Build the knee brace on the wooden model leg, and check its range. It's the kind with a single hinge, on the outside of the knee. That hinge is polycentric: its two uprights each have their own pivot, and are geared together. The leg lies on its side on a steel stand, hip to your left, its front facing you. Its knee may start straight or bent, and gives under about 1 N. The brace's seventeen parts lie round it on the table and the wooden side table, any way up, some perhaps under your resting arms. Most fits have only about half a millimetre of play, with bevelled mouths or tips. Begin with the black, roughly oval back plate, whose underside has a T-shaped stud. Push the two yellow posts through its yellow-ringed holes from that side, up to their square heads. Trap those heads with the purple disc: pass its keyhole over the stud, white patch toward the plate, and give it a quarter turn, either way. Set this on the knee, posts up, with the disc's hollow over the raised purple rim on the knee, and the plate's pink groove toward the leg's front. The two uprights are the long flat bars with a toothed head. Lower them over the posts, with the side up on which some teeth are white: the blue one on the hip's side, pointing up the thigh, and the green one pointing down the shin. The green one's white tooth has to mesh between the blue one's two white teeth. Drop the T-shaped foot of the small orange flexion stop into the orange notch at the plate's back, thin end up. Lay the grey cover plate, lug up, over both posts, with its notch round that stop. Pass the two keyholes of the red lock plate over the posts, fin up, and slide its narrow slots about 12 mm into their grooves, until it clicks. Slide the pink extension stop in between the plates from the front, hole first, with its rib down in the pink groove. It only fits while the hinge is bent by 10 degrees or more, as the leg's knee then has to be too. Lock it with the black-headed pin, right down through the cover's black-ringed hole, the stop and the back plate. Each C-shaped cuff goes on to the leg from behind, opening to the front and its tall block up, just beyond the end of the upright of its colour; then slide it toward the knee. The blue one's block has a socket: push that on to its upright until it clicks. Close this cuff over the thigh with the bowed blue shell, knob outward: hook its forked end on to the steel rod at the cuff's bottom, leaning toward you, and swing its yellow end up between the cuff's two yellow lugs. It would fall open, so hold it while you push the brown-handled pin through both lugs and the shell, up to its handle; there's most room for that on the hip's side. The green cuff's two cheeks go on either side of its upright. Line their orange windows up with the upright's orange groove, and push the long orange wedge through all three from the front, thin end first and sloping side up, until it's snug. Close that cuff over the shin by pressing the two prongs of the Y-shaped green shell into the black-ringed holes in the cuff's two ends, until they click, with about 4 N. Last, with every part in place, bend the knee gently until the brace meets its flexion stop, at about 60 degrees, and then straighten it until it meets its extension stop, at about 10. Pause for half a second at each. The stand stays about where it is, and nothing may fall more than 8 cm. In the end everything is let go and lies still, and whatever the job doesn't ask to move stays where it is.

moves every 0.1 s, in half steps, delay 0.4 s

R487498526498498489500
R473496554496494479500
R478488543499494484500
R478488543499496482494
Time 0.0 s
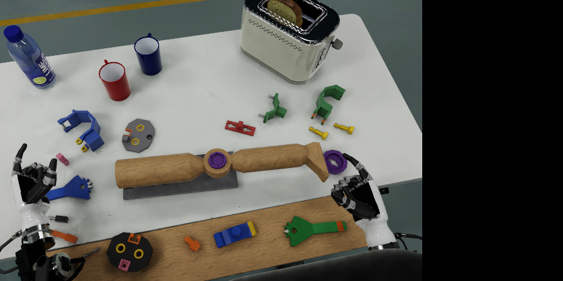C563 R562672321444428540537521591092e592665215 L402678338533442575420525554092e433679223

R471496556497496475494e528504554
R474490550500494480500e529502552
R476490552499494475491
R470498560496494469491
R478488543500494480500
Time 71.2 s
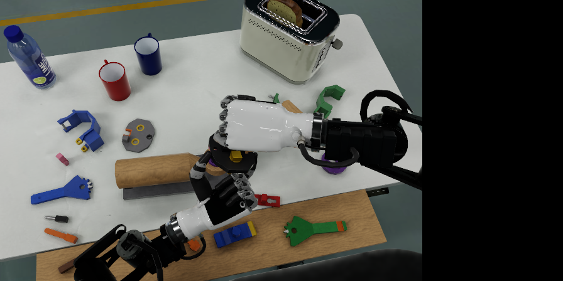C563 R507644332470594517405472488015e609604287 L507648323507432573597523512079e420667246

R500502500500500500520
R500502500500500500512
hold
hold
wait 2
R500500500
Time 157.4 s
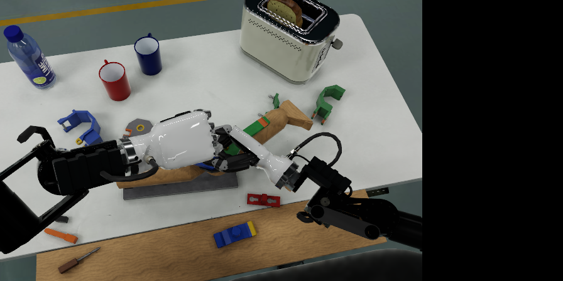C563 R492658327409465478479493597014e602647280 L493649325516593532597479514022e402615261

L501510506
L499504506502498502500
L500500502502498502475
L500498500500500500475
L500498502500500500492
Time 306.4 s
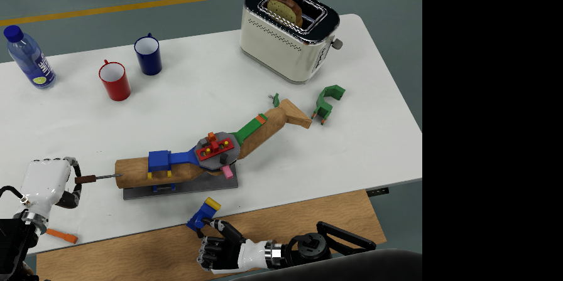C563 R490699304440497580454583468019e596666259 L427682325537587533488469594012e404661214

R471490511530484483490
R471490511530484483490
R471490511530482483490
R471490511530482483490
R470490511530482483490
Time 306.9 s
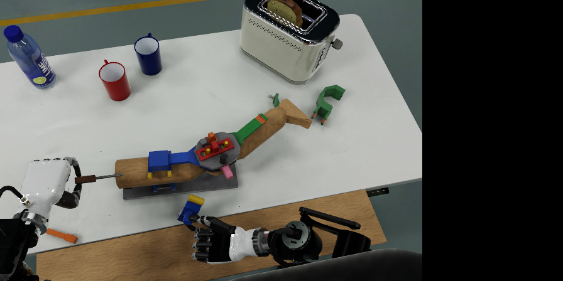C563 R483698306426488567472595487019e592663270 L427682325537587533488469594012e404661214

R470490509530482483490
R470488511530482483490
R470490511527482485490
R480492508516490491490
R490496512509496496490
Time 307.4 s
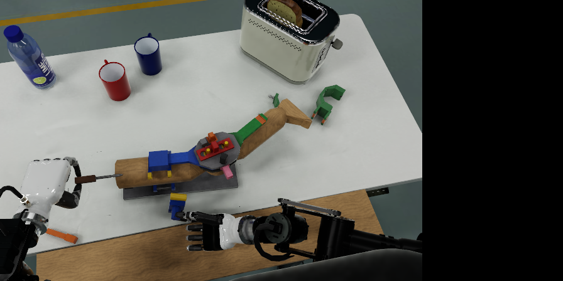C563 R476697308415486550489599510019e586659280 L427682325537587533488469594012e404661214

R493502513507496497490
R493502515505496497490e488482518
R494502511e488482518
R493496517506498499490
R493500513507498497490
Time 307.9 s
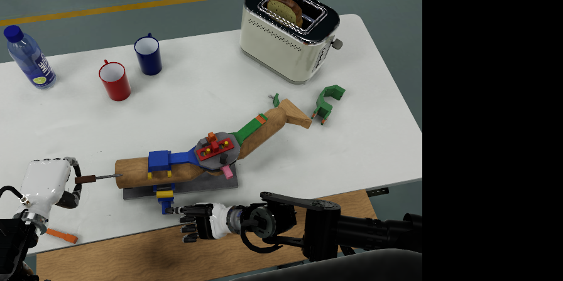C563 R472696311410486541495597523019e582655286 L427682325537587533488469594012e404661214

R494500511
R495500507502498498490
hold
hold
hold
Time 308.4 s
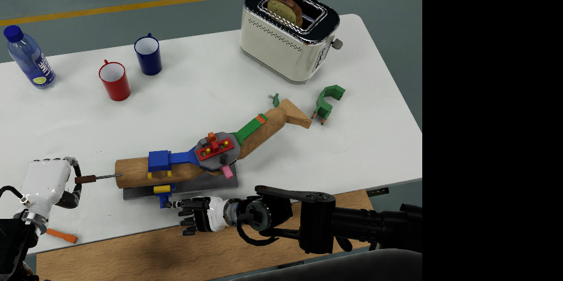C563 R471697314409487539497596526019e579652289 L427682325537587533488469594012e404661214

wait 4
R499502504
R498504510502502500490
R498502510
R496500509
R498502512502502500490
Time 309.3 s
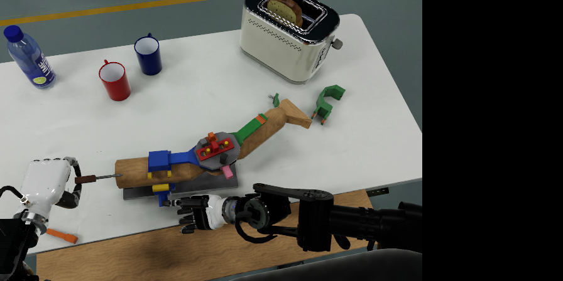C563 R471697315408487538497596527019e578651290 L427682325537587533488469594012e404661214

R498500510
R497504507
R497506507
R499510506
R499512504
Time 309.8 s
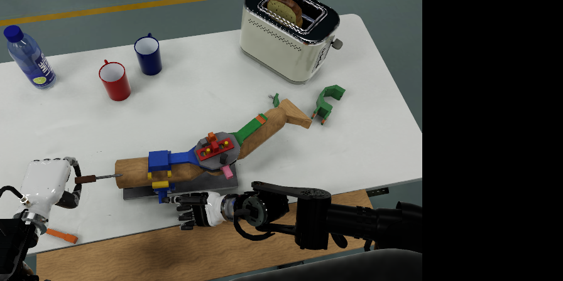C563 R470698317409487539498596528019e577652290 L427682325537587533488469594012e404661214

R500508502e497492506
R500506502e499490508
R500504502
R502508502
R500508502
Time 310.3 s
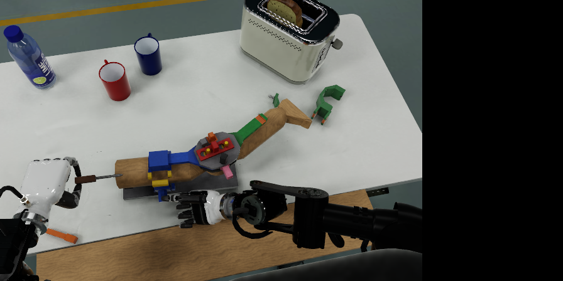C563 R470700319409486540498596528019e576652290 L427682325537587533488469594012e404661214

R500506502
R500506498
R500500500
hold
hold
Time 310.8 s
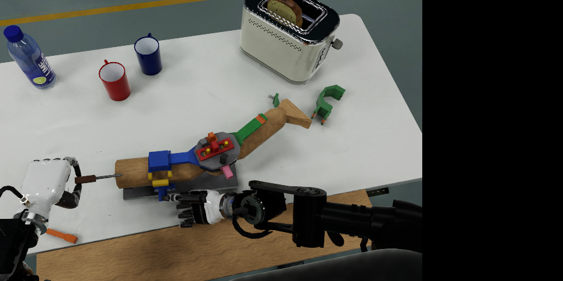C563 R469701319409486539497596529019e575651291 L427682325537587533488469594012e404661214

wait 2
R500500500497502504490
R500500500497502506490
R502500502491502502490
R501498504486502499490
R501498506482500499490
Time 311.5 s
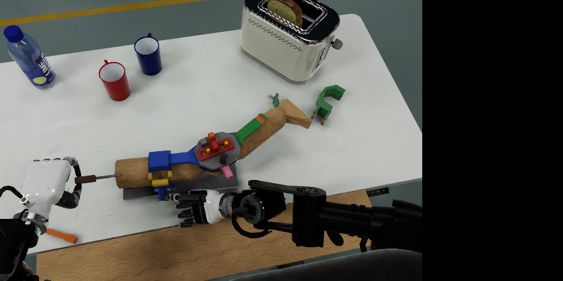C563 R469701319409486540497596528019e575651291 L427682325537587533488469594012e404661214

R501498506480500498490
R500500500500500500490
R500500500500500500490
R500498500494500501490
hold
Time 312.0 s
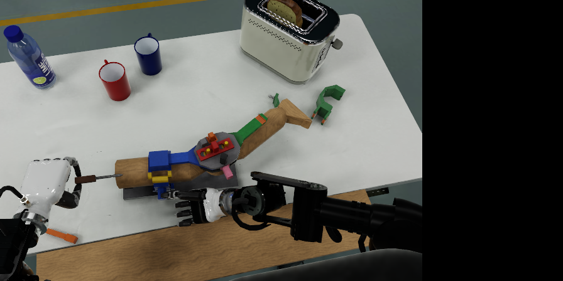C563 R469699320410490542496599515019e575650291 L427682325537587533488469594012e404661214

hold
hold
R502500502494500499490
R501498504486500497490
R501498506484502497490
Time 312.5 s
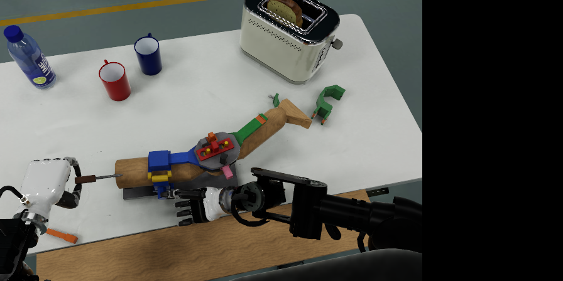C563 R469699320410490542496599515019e574650292 L427682325537587533488469594012e404661214

R499498506486502497490
R499500504492500499490
Re499488508
Re501490506
R500500500
hold
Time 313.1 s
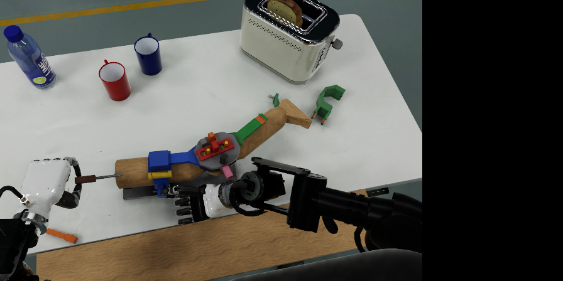C563 R469699322410496543498600504019e573648293 L427682325537587533488469594012e404661214

hold
hold
R500500498502500498490
R501502496507500497490
hold
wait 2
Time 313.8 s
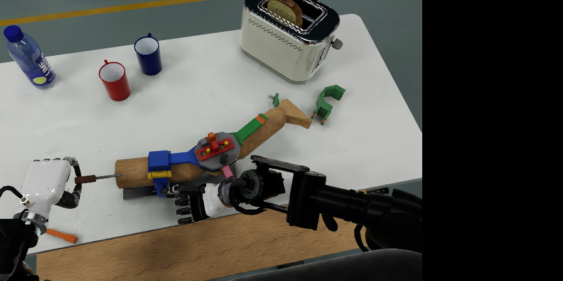C563 R469699321410496543498600505019e573647294 L427682325537587533488469594012e404661214

hold
L516514503
L528526505
L530528504
L520518502
L518510503
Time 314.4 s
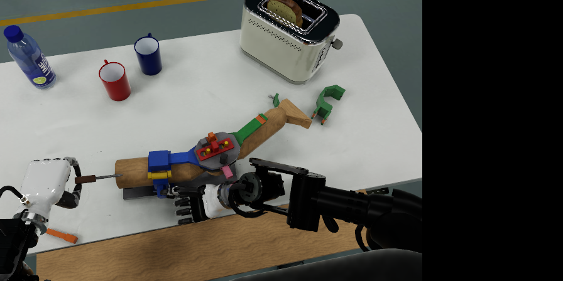C563 R469699321410496543499600507019e573647294 L428683325536587534488469594012e405662214

L518504503e497498507
L518502503e494494509
L516502503
L514502501500502498490
L516500501
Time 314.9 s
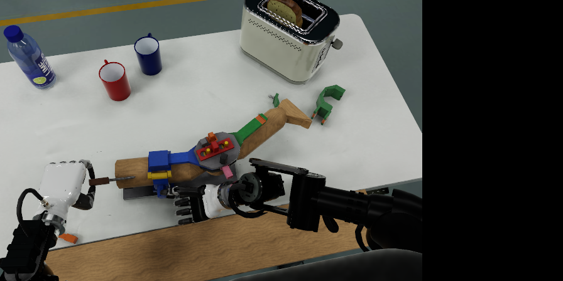C563 R469699321410496543499600507019e573647294 L433688326537587533488469594012e407664215

L516502503
L512502502
L504500501
hold
hold
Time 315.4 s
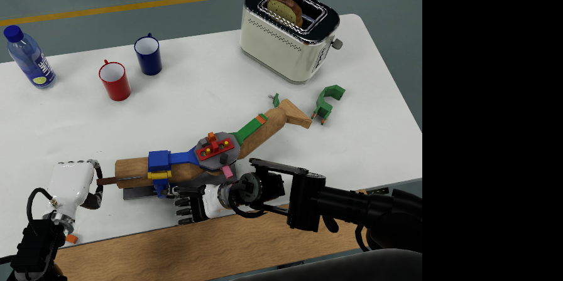C563 R469699321410496543499600507019e573647294 L438688326538587533488469594012e407665217

hold
L502500500501502496490
L502500502500506492490
L498502502500508490490
L497500504502508490490
L498502502501504496490
hold
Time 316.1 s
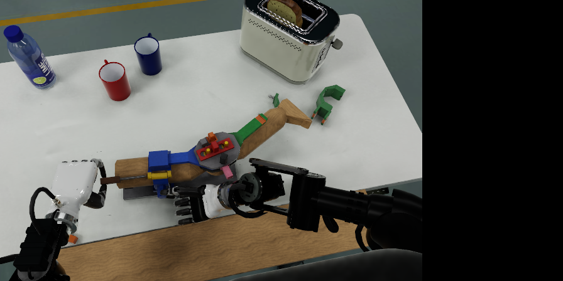C563 R469699321410496543499600507019e573647294 L439688326541585532489470595012e407665217

hold
hold
L502500500
L508502501
L510502502
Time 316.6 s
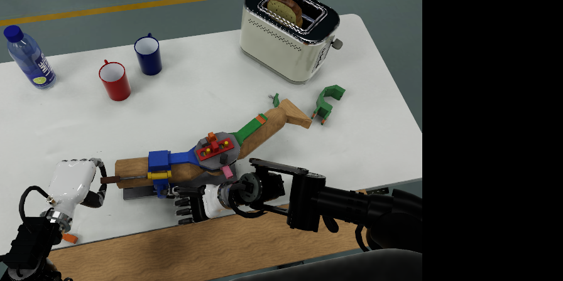C563 R469699321410496543499600507019e573647294 L439688327545584531492469595012e407664217

L512500502
L510498502
L510498500
L512500500
L516500501
L500500500500500500490
L500500500
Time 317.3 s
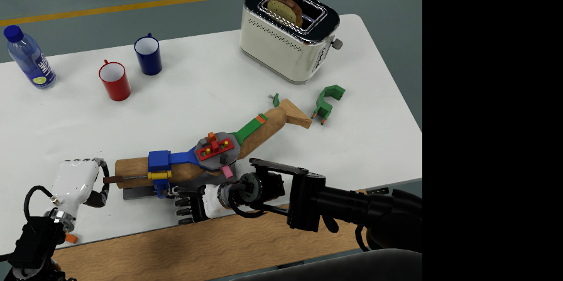C563 R469699321410496543499600507019e573647294 L440689327545584532491469595012e407665218

hold
hold
hold
L504500501
L508500501
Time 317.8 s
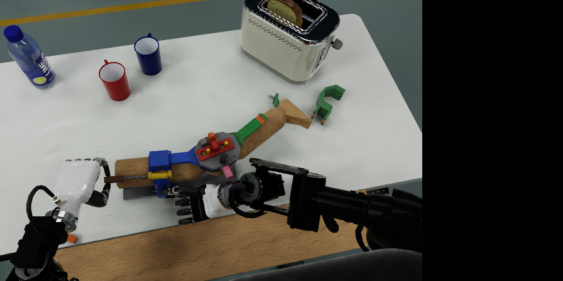C563 R469699321410496543499600507019e573647294 L441689327544584532491469595012e408665218

L510500500
L512500500
L512500500
L510500502
L510500502e495496507
L510500502e495494507
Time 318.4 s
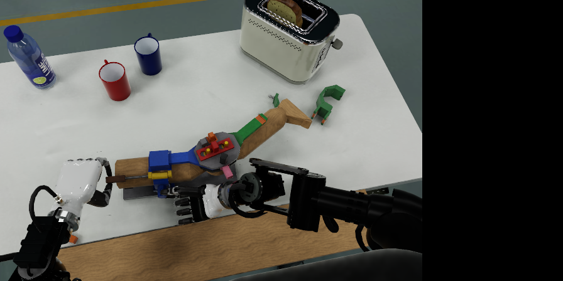C563 R469699321410496543499600507019e573647294 L442689327544584532491469595012e408665218

L510498500
L510498500
L508498501
L504498501
hold
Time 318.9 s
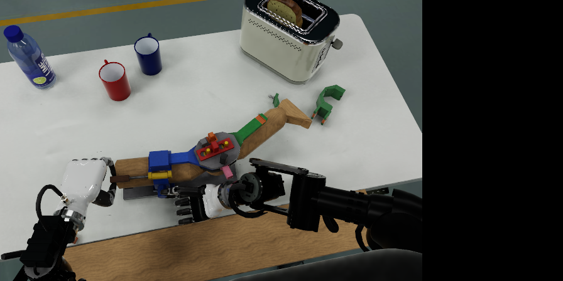C563 R469699321410496543499600507019e573647294 L444689328544584532491469595012e408665219

hold
R500500500500500500520
R500500500500500500520
R500500500500500500512
R501498504
R501498504
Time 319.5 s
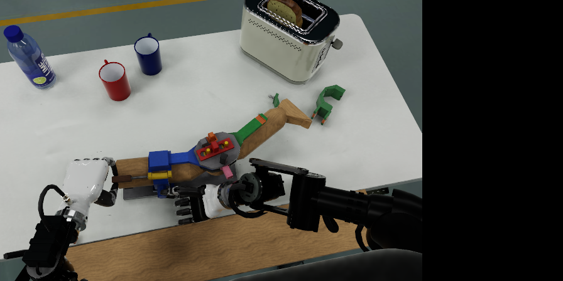C563 R469699321410496543499600507019e573647294 L445689328544584532491469595012e408666220

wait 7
L502498498
L504498499
L508498500498498500490
L512498500
L516498501
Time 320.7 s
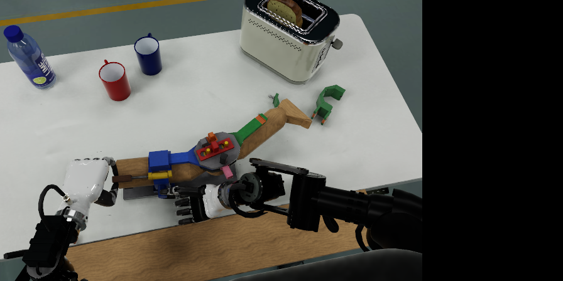C563 R469699321410496543499600507029e573647294 L445689328544584532491469595012e408666220

L516498501
L514498501
L514498501
L516500501
L518500503
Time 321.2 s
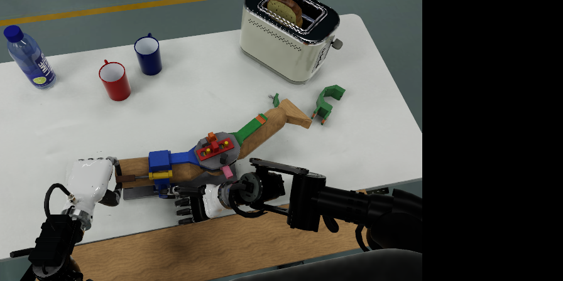C563 R469699321410496543499600507029e573647294 L448689328544584531490470595012e410667221

L516500503
L514500501
L514500501
L516498501
L516498503
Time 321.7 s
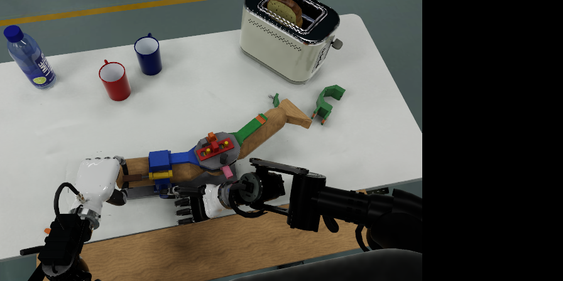C563 R469699321410496543499600507029e573647294 L452688328544584531490470595012e412668223

L518500503
L510500500
L504500499
L504500499
L504500499
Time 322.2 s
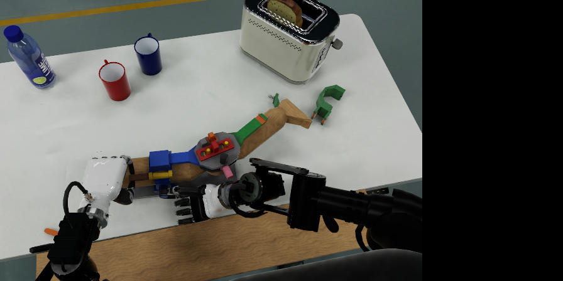C563 R469699321410496543499600507029e573647294 L455688329544584532490470595012e413670224

L504500499
L504500499
L504500499
L504500499
L504500499500502500520
L504500499500502500520
L504500499500502500512
L496502501
L496502501
hold
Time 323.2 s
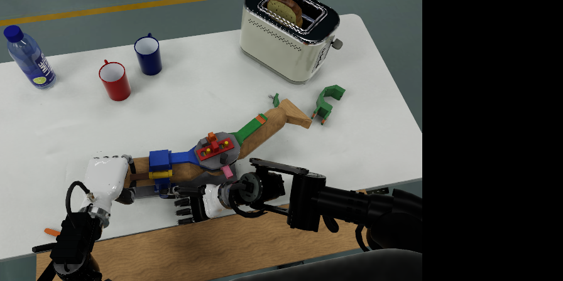C563 R469699321410496543499600507029e573647294 L456688329544584531490470595018e414670224

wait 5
R529500489502500498500 L491472492503498496500
R557502480504500499500 L481446482503498493500
R558508485505500497500 L483452483
R561506489516498493500 L480458490507500487500
R569498491527496489500 L475454493511500474500e507506461
R556498496518498489500 L474470495510498481500e514510468
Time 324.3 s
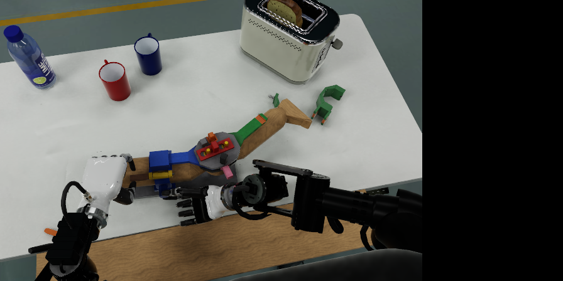C563 R474698319409495542499600509030e578646293 L454683327547582533489469594023e413669223

R549494497522498492500 L477470494510496478500
R554490494532494490500 L474454495514498470500
R558490497533492488500e544464496 L467448494514496468500
R553486502533492488500 L464450495514496468500
R548484513535492488505 L464452495514496468500
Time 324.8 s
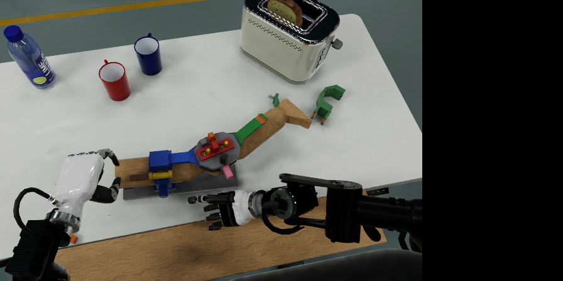C563 R487697317408494538505596527030e591642291 L449671326560570540483463591023e412669216

R546488515535494486505 L464450495514496468500
R547492523534496484505 L467450494515496466500
R544494525532494484500 L466450496517496466500
R545494529534494484500 L466450496517498466500
R543492529534494484500 L464450495515498466500
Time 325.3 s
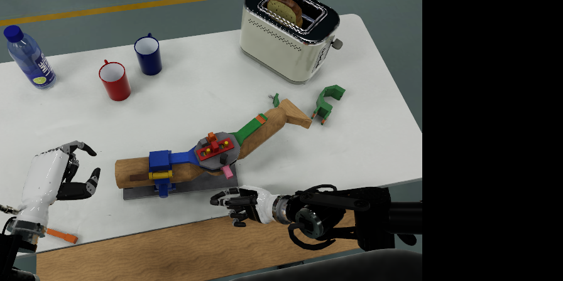C563 R501695317405495530513582556031e600635290 L440656325576542549468458585023e414669210

R540494528532494484505 L464450495514496468500
R535492529532492484505 L466448496516496468500
R534492527532490482505 L468446496517496466500
R532490526530490481500 L468446496517496466500
R527488528530488483505e512488492 L468448496516498468500
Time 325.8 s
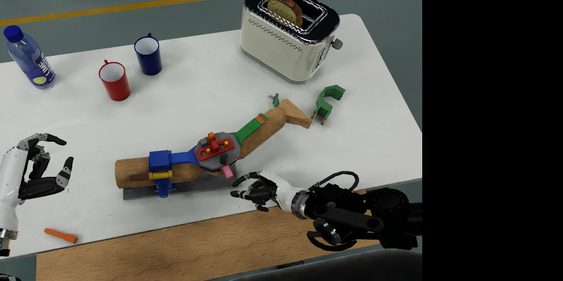C563 R512694324403502523520559578034e604628289 L431642323583509555453458578023e418672209

R527490528530486481500e514494490 L470450496516498468500
R536502523526490479505 L484472499509498483500
R532500524526488481500 L496494501
R529492530526486481500
R527490532526486479500
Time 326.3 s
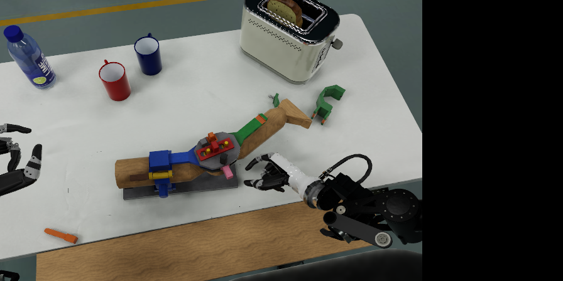C563 R520692331402513514517530594037e606623289 L422627322579476556439464571023e422674212

R527490532528486479505e514498488
R527490532526486479505e517504485
R539510522519488475505
R532500526523486476500
R527492532525486476505
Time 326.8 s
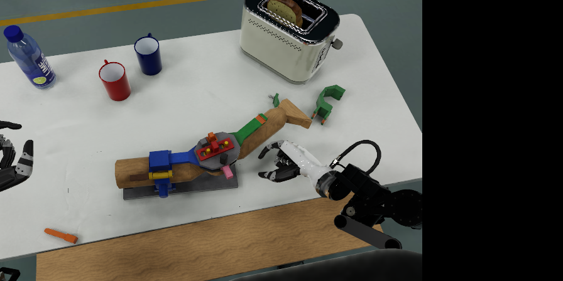C563 R526689339404529506506502600039e607619289 L422626322579474556439464570023e423675213

R527494532523486476500e512500490
R527494532521484475505e515504487
R538510524517488473500
R533502529519486473505
R527494532519486473500
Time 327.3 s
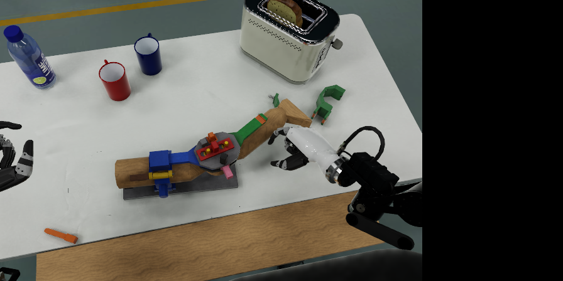C563 R533688346413549501490480597043e609617288 L422626322579474556439464570023e423675213

R527494532520486471500e505496497
R527494532520484471500e505498495
R536506527514486470500
R531500530514486470500
R528494534518486471500
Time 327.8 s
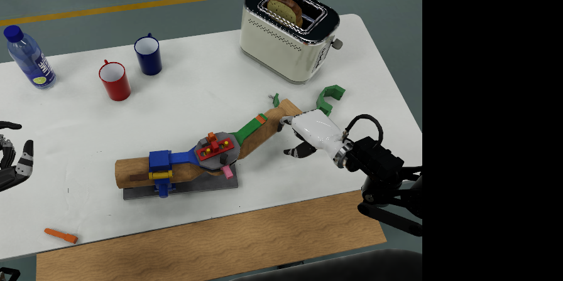C563 R541688353428569501470468590046e610616287 L422626322579474556439464570023e423675213

R527498532516486470500
R527500532514486470500
R526498533514484470500
R528500534512486468500
R530502536512486468500
